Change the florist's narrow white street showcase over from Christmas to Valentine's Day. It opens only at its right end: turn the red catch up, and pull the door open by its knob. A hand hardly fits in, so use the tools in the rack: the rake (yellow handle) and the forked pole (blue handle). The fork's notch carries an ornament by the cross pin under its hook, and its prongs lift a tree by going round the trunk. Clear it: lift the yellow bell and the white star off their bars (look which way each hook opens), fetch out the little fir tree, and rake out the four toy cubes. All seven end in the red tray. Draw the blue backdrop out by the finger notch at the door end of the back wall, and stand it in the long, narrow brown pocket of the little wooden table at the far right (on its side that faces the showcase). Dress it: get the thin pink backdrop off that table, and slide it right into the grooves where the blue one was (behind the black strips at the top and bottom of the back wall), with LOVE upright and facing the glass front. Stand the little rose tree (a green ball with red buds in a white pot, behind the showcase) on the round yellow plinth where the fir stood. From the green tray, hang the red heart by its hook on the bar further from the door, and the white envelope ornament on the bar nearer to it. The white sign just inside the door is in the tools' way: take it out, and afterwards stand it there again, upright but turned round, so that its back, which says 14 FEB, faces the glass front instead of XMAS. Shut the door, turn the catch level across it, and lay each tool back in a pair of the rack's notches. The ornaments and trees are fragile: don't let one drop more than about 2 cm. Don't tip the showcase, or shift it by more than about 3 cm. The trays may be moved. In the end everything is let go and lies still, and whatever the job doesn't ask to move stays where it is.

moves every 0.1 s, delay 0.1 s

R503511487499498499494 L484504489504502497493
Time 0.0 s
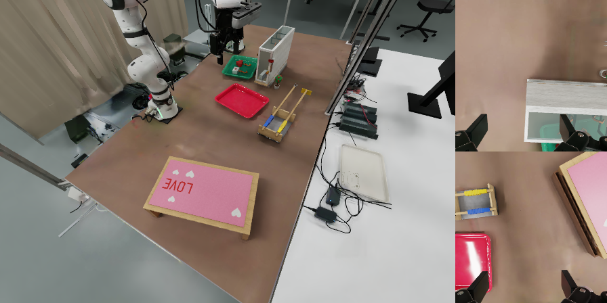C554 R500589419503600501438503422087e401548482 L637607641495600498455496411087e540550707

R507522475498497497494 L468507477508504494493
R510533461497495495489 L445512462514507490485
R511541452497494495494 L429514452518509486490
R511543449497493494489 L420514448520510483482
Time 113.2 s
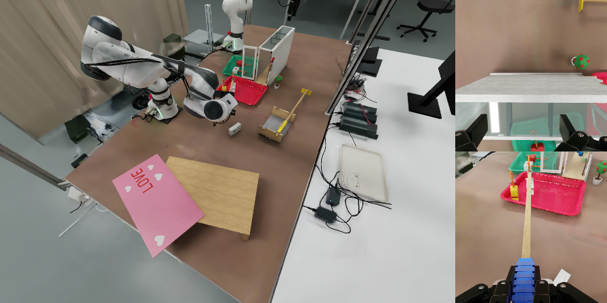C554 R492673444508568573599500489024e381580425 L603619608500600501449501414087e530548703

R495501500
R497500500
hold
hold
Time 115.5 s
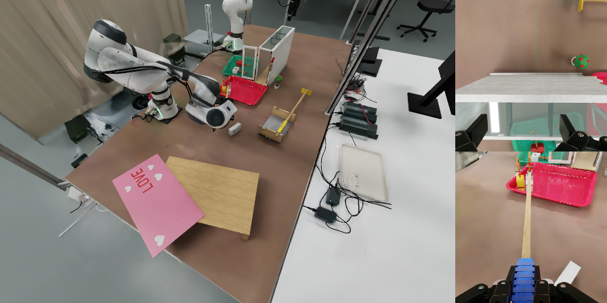C554 R490682443504568573600501493024e384582423 L603619608500600501449501414087e530548703

R503502503
R501502502
hold
hold
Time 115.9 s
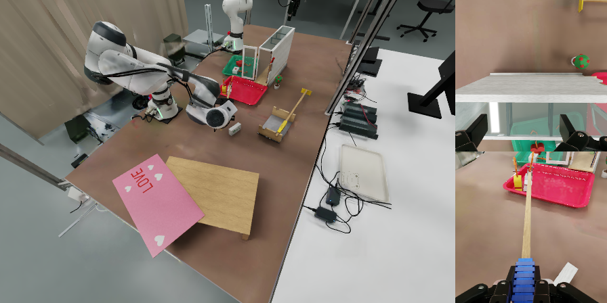C554 R492683444506568573600500492024e384583422 L603619608500600501449501414087e530548703

hold
hold
hold
hold
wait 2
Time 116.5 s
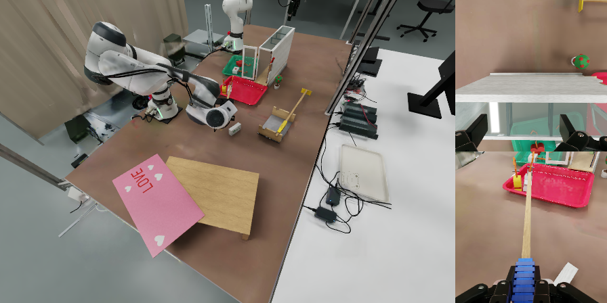C554 R492683444506568573600500492024e383583422 L603619608500600501449501414087e530548703

hold
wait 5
R496495501
R491492501
R488491501
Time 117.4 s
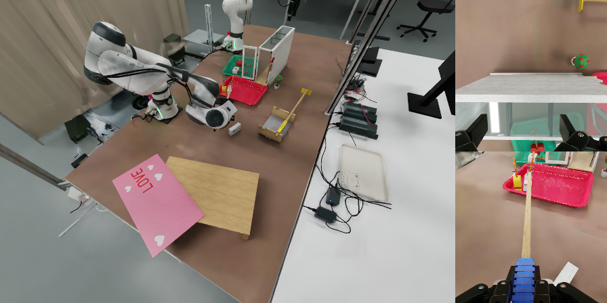C554 R491682444507568573600500491024e382583423 L603619608500600501449501414087e530548703

R485491501501499501490
R487496502
R490501503500499501490
R493501503
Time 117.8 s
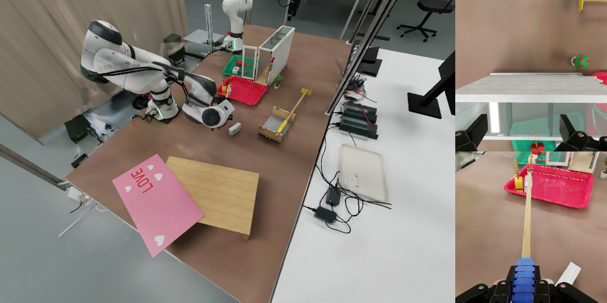C554 R488681444507568573600500490024e380583423 L603619608500600501449501414087e530548703

R495501502
R497500501
R498499500
R498499500
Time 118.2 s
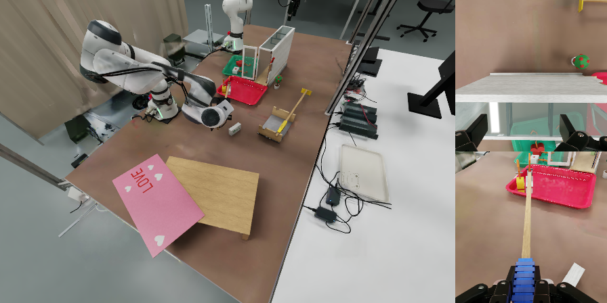C554 R488682445507568573600500491024e379582424 L603619608500600501449501414087e530548703

R498499500
R498499500
hold
hold
hold
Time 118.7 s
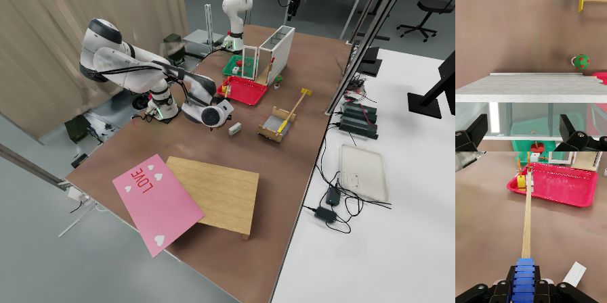C554 R487682445506568573600501491024e380582424 L603619608500600501449501414087e530548703

hold
hold
R501498501
hold
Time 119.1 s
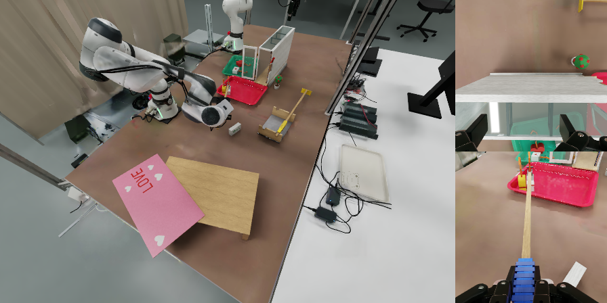C554 R487682445506569573600501491024e380581424 L603619608500600501449501414087e530548703

hold
hold
hold
hold
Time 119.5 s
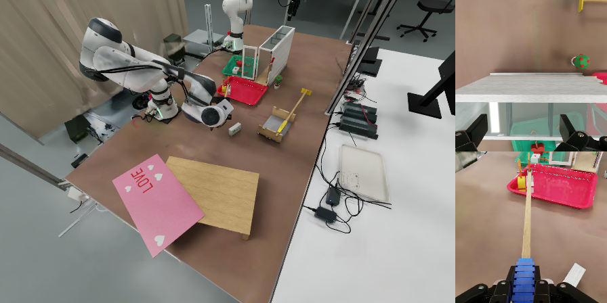C554 R487681445506568573600500491024e380581424 L603619608500600501449501414087e530548703

R498498495501499501490
R497497490502498501490
R497497485502498501490
R498498482
R499500480
R499501480
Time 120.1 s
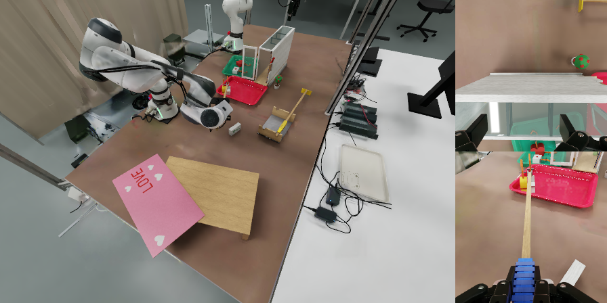C554 R486680441506568573600500492024e380581424 L603619608500600501449501414087e530548703

R500502479
R500502479
R501503475
R501503472
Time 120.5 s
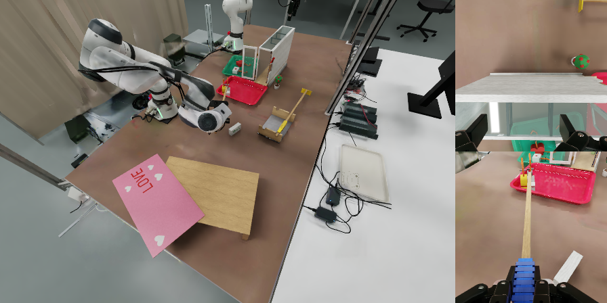C554 R485680435506568573600500492024e380582424 L603619608500600501449501414087e530548703

R501503473
R502504476
R503507483501499500490
R504509489500500500490
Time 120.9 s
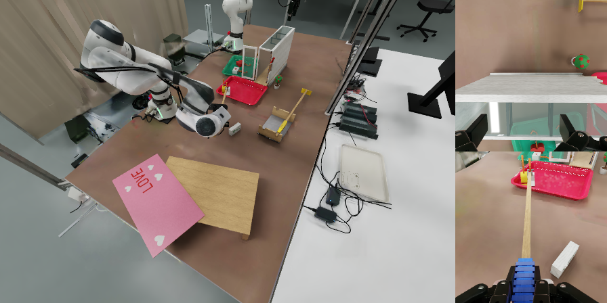C554 R484679428506568573600500491024e381582424 L603619608500600501449501414087e530548703

R504510494
R504510496
R504510496
R504510496
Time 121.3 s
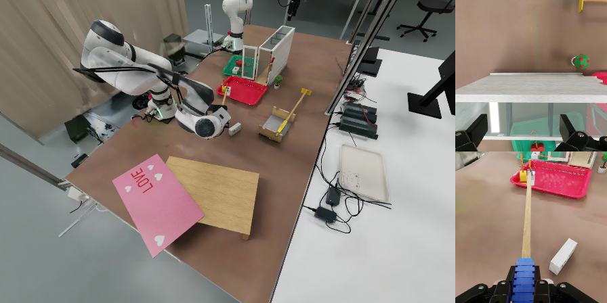C554 R484679427507568573600500491024e381582423 L603619608500600501449501414087e530548703

R504510496
R504509497
R504506498
R503503499
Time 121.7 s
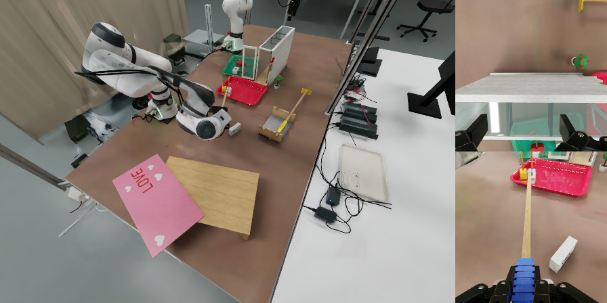C554 R485681426506568573600500492024e382584422 L603619608500600501449501414087e530548703

hold
hold
R498498500
R498498501
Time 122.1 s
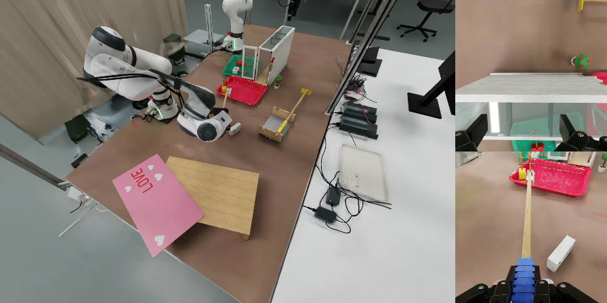C554 R486682426507568573600499492024e382586421 L603619608500600501449501414087e530548703

R498498501
R498498501
R498498501
R498498501
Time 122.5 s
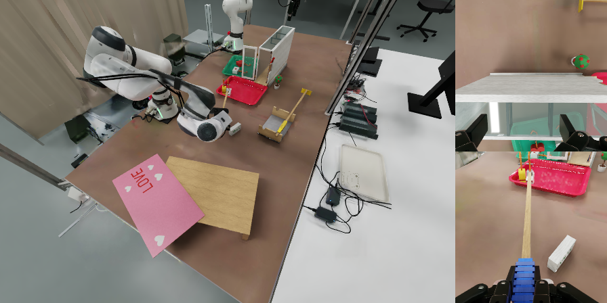C554 R486682426506567574600500491024e382586421 L603619608500600501449501414087e530548703

R499498501
R499499500
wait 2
R498500500
R510494491
R522489483
R526484495502507499490
R527483512505514498490
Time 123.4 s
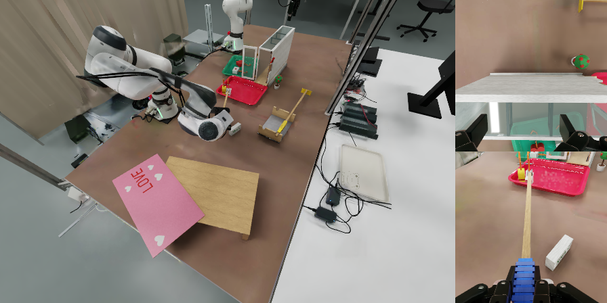C554 R489679423507569572600500491024e382585421 L603619608500600501449501414087e530548703

R514488540509522497490
R502493560510527496490
R497506575509527496490
R498516582508525497490
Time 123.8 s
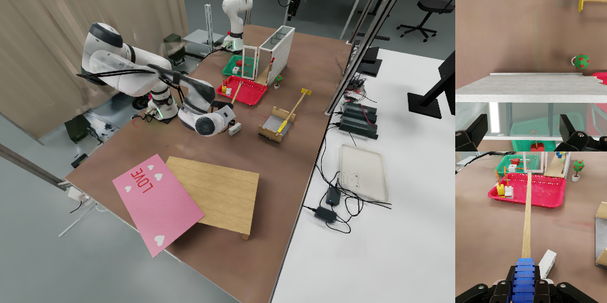C554 R494675436524562575596499471024e378583423 L603619608500600501449501414087e530548703

R510528584506521498490
R523533584505517498490
R534530580504513498490
R542524576504510498490
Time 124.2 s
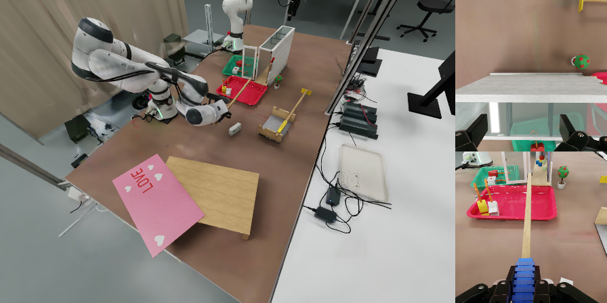C554 R496684461536558573589500455024e373582425 L603619608500600501449501414087e530548703

R548517572504507498490
R552511569504505498490
R554507568504504497490
R554505567504504498490
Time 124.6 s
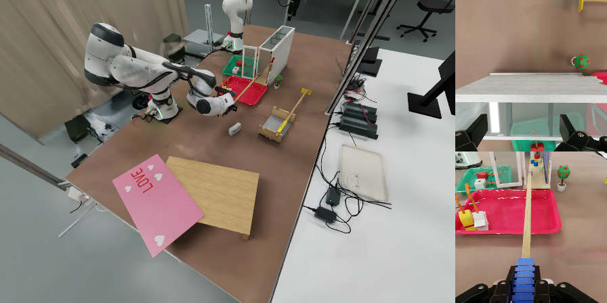C554 R508689482538558572588500453024e387586421 L603619608500600501449501414087e530548703

R552504568504504498490
R552503568504504498490
R552503567504504498490
R553503566504504499490
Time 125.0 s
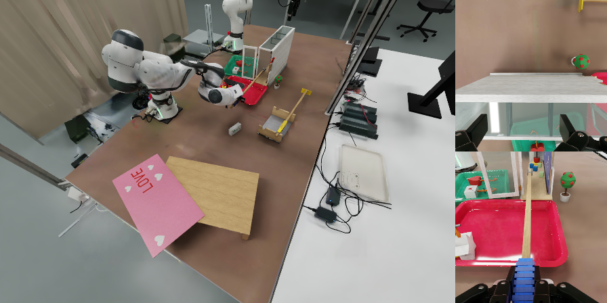C554 R519691501539558572588499453024e404590420 L603619608500600501449501414087e530548703

R553504566504504499490
R553505566504504499490
R550505562503504500490
R547506558503504500490
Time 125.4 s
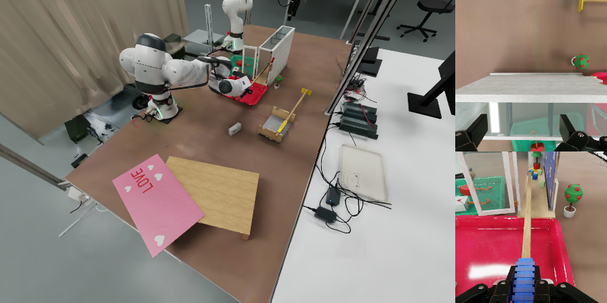C554 R533691524539557572588498453024e426595425 L603619608500600501449501414087e530548703

R540505546503504500490
R534505536503504500490
R526506524503504501490
R521506516503505501490
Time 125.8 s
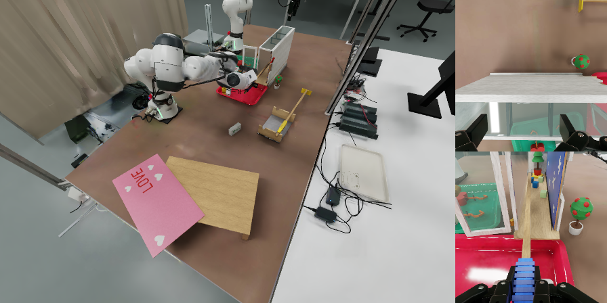C554 R540691537539557573589498454024e439598431 L603619608500600501449501414087e530548703

R516506509502505501490
R513506507502505501490
R510506504502504501490
R508506503502504500490
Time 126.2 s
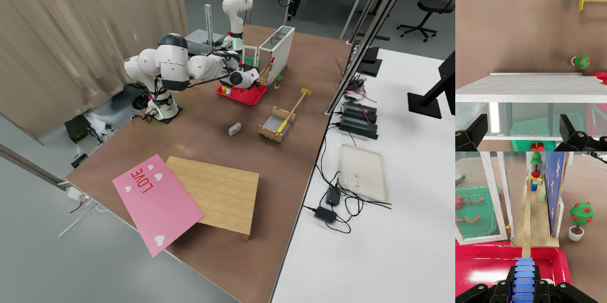C554 R544691541539556573588499453024e443599434 L603619608500600501449501414087e530548703

R507506501502504500490
R506506501502504501490
R505506501501504501490
R505506501501504500490
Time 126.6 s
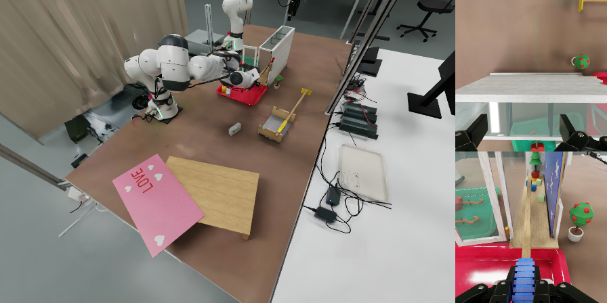C554 R544691541540556573588499453024e443600434 L603619608500600501449501414087e530548703

R504505501501503500490
R503504502
R502502501
hold
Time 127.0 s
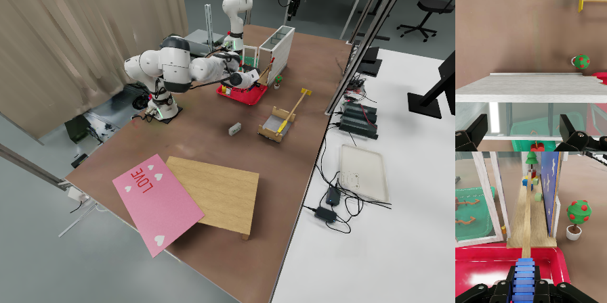C554 R545693541542555572587500450024e445601434 L603619608500600501449501414087e530548703

hold
hold
hold
hold
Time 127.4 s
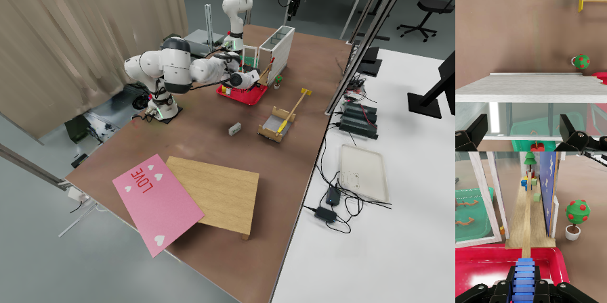C554 R546693541542555572586500450024e445602434 L603619608500600501449501414087e530548703

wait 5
R502500504
R504500507
R507501511
R509502512
R510502512
R510504510
